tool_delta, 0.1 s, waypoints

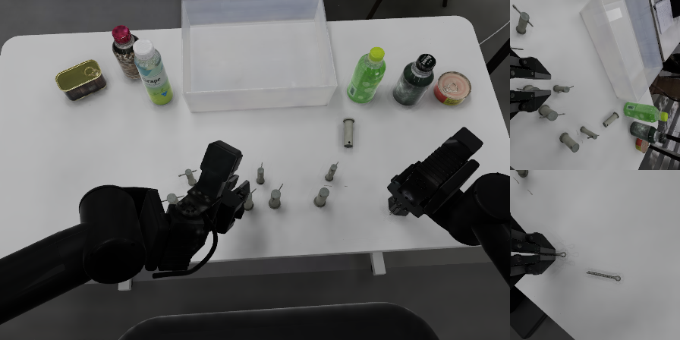R 297 817 250, 0 100 -1, 65 0 -76, 3. L -31 724 262, 36 71 61, 86 -1 -50, 16. Camera 846, 0 93 38, 100 0 0

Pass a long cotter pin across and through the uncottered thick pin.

R494494478504501491497 L500506501498500500501
